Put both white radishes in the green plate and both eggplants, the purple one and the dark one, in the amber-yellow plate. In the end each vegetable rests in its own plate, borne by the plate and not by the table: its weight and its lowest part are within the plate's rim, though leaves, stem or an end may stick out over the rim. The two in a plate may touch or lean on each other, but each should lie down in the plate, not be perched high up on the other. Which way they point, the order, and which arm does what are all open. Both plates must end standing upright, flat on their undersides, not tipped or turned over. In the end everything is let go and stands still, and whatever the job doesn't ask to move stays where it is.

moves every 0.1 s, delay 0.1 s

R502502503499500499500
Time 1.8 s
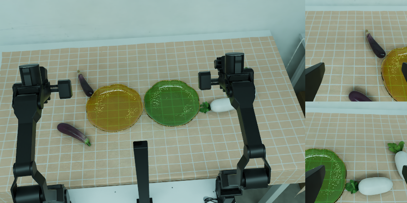C556 R559742439496563577600496509086 L406739429494565576600500508087

R508509512496500498500
R517519524492500497500
R527529534490500495500
R536539540487500495500
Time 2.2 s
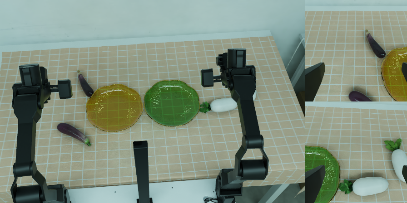C556 R564747445498569572599494509086 L406739429494565576600500508087

R545548542485500496500
R553556539484500498500
R557563533485499500500
R557565525486499501500
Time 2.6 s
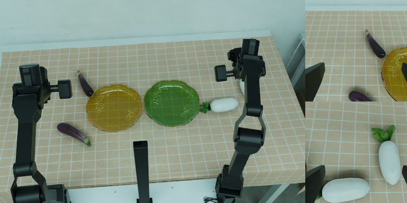C556 R583768460501583556599492511086 L406739429494565576600500508087

R553563517487499502500
R547555510490499503500
R536543505493499503500
R521527501496499502500
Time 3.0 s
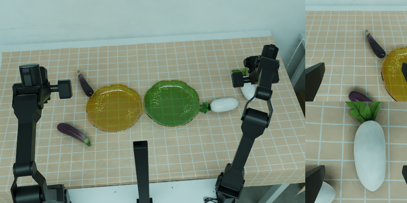C556 R604792465497591542599498513086 L406739429494565576600500508087

R507510501
R501502500
hold
hold
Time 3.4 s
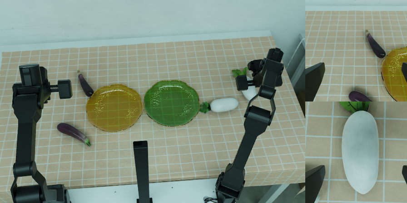C556 R607796466495591540599499513086 L406739429494565576600500508087

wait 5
R499514509
R498540524500498500500
R497548527
R498529514
R500507503
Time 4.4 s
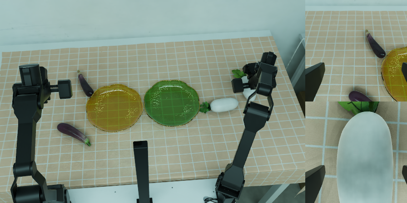C556 R606810472494592540599500516086 L406739429494565576600500508087

hold
hold
hold
hold
R500500500500500500460
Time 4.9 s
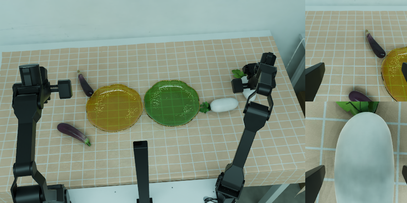C556 R606810473494591540599500516086 L406739429494565576600500508087

R500500500500500500460
R500500500500500500467
R500501500500500500486
R499501501500500500488
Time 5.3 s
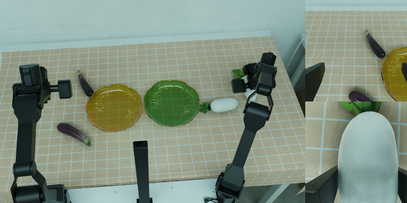C556 R606810473494591540599500516052 L406739429494565576600500508087

R500500500500500500488
R501494500500500500488
R500488500
R501485501501508500490
R500484501501516500490
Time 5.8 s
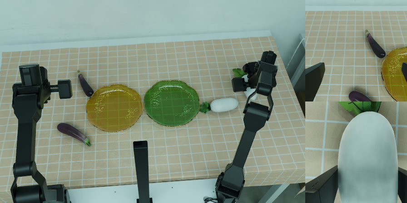C556 R606808473494591540599500514052 L406739429494565576600500508087

R500485500500520500490
R500485500500520500490
R501486500500519500490
R501484500500519500490
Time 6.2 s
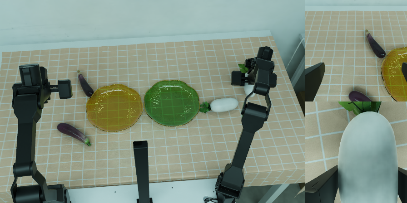C556 R606802473506591540599499488052 L406739429494565576600500508087

R501484500500520500490
R501485500500520500490
R501491501500512500490
R501497500500504500490
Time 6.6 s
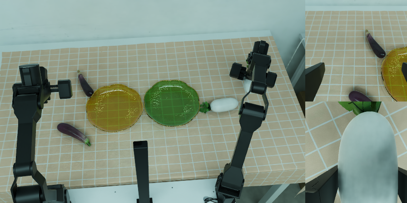C556 R606796474517591537593497463052 L406739429494565576600500508087

hold
hold
hold
hold
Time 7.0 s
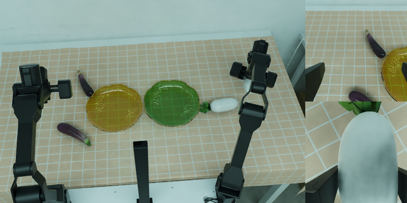C556 R607796474518592536592497461052 L406739429494565576600500508087

R495500501
R480500501
R460500500499501501490
R442500497498502502490
R428500493498502503490
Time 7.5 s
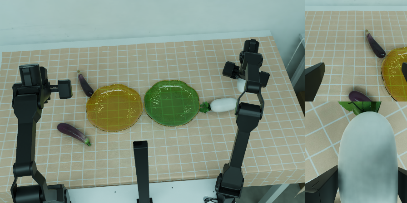C556 R596796474517592535592498461052 L406739429494565576600500508087

R420500487499502502490
R416500480499503502490
R416500472499503501490
R419500466500503501490
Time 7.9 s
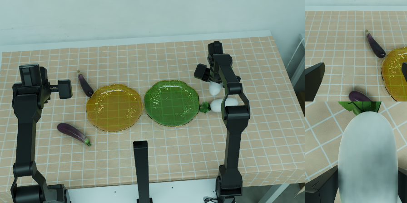C556 R564795468517593533591499458052 L406739429494565576600500508087

R426499461
R436500460501502500490
R448499461502502500490
R459499466502502500490
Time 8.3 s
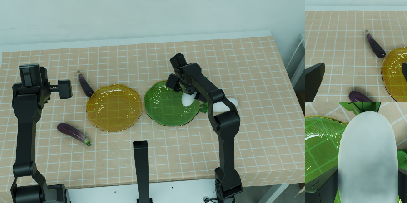C556 R535795454518592534590499455052 L406739429494565576600500508087

R472499474
R484500484502501500490
R495499494
hold
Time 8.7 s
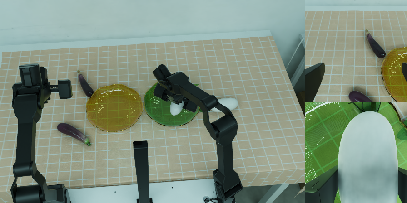C556 R525794445519591536589499454052 L406739429494565576600500508087

hold
hold
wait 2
R499508501
R499528501
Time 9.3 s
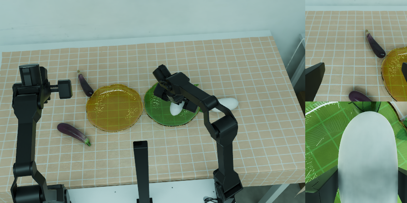C556 R525794445519591536589500453052 L406739429494565576600500508087

R499543501
R500538499
R500518500
R500504499
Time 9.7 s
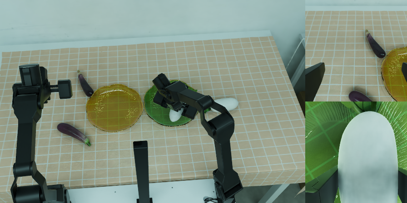C556 R525807445520591536589500454052 L406739429494565576600500508087

hold
hold
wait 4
R500501500499500500535
R500500500499500500535
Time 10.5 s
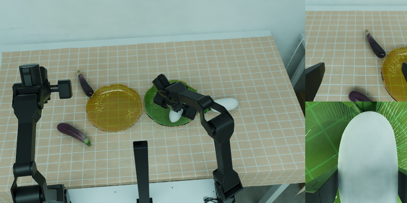C556 R525808445520591536589499454055 L406739429494565576600500508087

R500493501500500500527
R500488500500500500505
R500485501
R500485500
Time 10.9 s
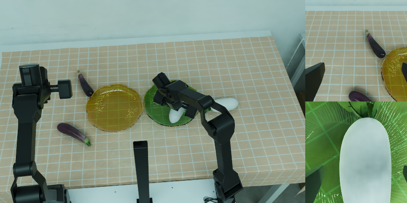C556 R525805445520591536589499454086 L406739429494565576600500508087

R500485500
R500485501
R500484501
R500484500
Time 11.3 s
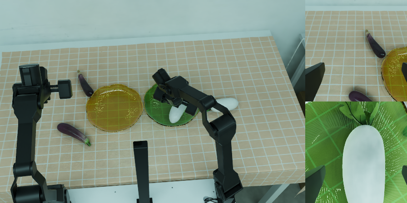C556 R525799445520591536589499454085 L406739429494565576600500508087

R500491500
R500497500
hold
hold
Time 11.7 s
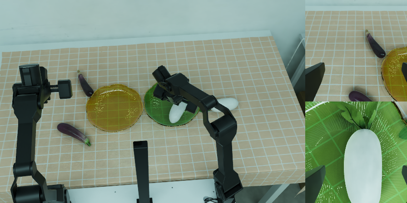C556 R525796445520591536589499454085 L406739429494565576600500508087

R510500504499505501500
R536501511498519503500
R569501517496537504500
R590502514495548505500
R595501507496550506500
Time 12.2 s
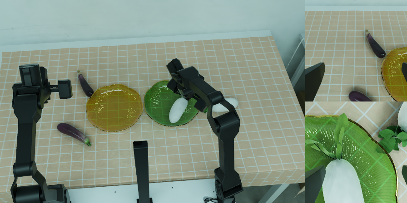C556 R543796450527593525568500427085 L406739429494565576600500508087

R583501499497544505500
R554500496499530503500
R521500497499512501500
R503500499
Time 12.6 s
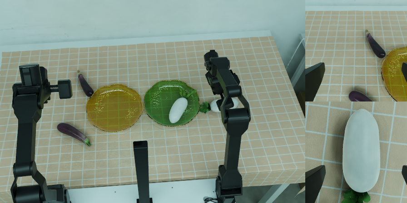C556 R572796450531595507522500402085 L406739429494565576600500508087

hold
hold
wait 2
R502509502
R508528505
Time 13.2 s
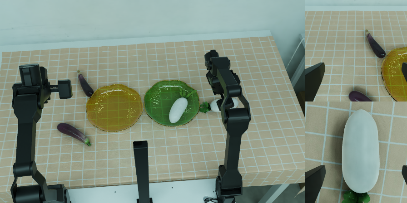C556 R572797450531595506521500402085 L406739429494565576600500508087

R513543505
R511538503500499500500
R505518501
R501504501
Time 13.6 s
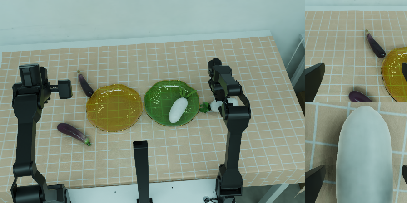C556 R576810451531595506522499402085 L406739429494565576600500508087

hold
hold
hold
R500499500501500500460
R499500500501500500460
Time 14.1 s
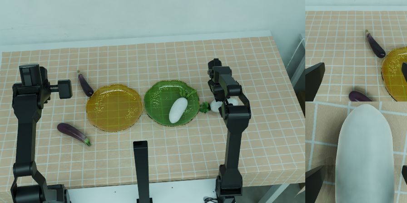C556 R576810451531595507522499403078 L406739429494565576600500508087

R499500500500500500467
R500500500500500500487
R501500500500500500488
R500500499500500500488
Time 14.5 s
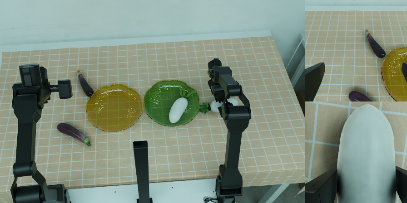C556 R576810451531595507522500403052 L406739429494565576600500508087

R503496499500500500488
R508493499
R509490499
R507490498
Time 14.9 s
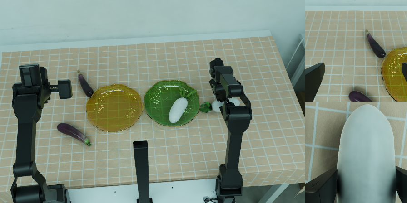C556 R578809451531595507522500402052 L406739429494565576600500508087

R503488499
R500487500
R500487500
R500487500
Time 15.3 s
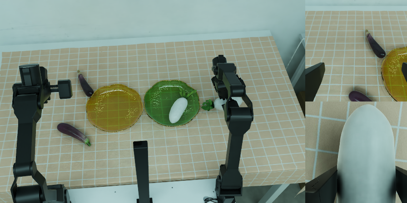C556 R579804451530595507522500402052 L406739429494565576600500508087

R501486501
R500487500
R500492500
R500498500
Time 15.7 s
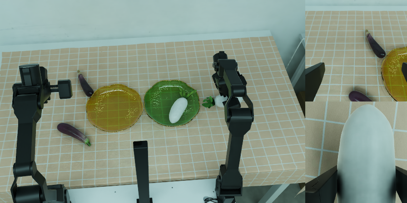C556 R579799451530595507522500402052 L406739429494565576600500508087

hold
hold
R494498504500497500490
R476494514500489500490
R451490524500479500490
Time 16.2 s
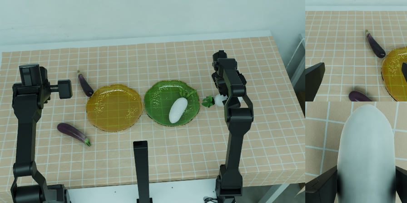C556 R577798452530595508525500403052 L406739429494565575600500508087

R428485529500471500490
R411483527500466499490
R402483519501464499490
R402483508501464500490
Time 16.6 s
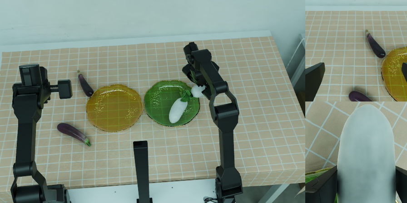C556 R547793463525595519562500421052 L406739429494565575600500508087

R411487498500467500490
R429490493500474499490
R456494494501484499490
R483498497500494500490
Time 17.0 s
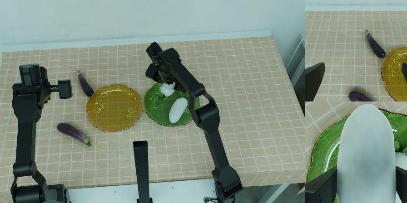C556 R514788462515595528589500454052 L406739429494565575600500508087

hold
hold
hold
hold
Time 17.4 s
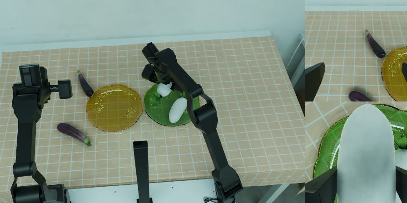C556 R512788462514595528590500456052 L406739429494565575600500508087

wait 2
R499505502
R499521504
R498538504
R499548502
R500545499
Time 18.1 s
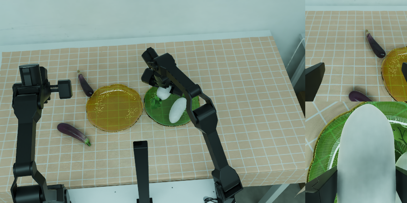C556 R512798463514595528590500456052 L406739429494565575600500508087

R501531498
R501512499
R500502500
hold
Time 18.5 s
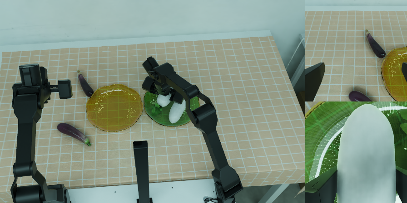C556 R512808462514595528590500456052 L406739429494565575600500508087

hold
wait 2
R500500500500500500523
R500499500500500500523
R500493500500500500518
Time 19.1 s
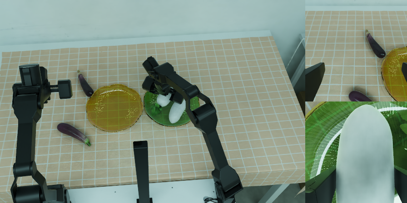C556 R512808462514595528590500456066 L406739429494565575600500508087

R499488499
R500485500
R500486500
R501486500
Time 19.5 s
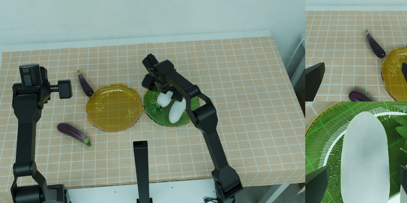C556 R512803462514595528590500456074 L406739429494565575600500508087

R500486499
R500486500
R500485500
R500490501
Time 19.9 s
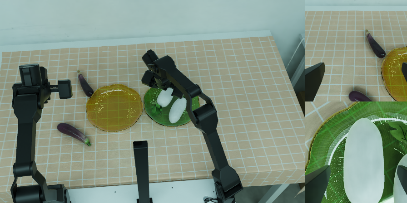C556 R512797462514595528590500456074 L406739429494565575600500508087

R500498500
hold
hold
hold
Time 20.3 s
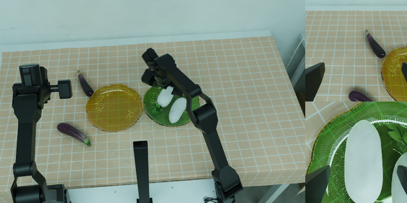C556 R512796462514595528590500456074 L406739429494565575600500508087

hold
R505493500501498500500
R517475502504494502500
R533452502508488503500
R544439498511484503500
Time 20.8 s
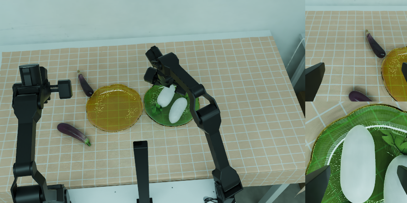C556 R516790463511594532592503461074 L406739429494565575600500508087

R547440492513483501500
R541451488513486499500
R527469490509491499500
R511487496504496500500
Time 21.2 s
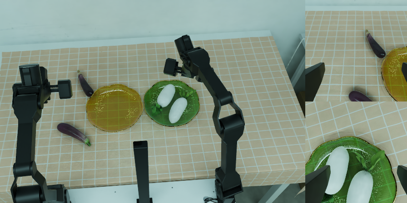C556 R533768460501588548598509482074 L406739429494565575600500508087

R502497499
hold
hold
hold
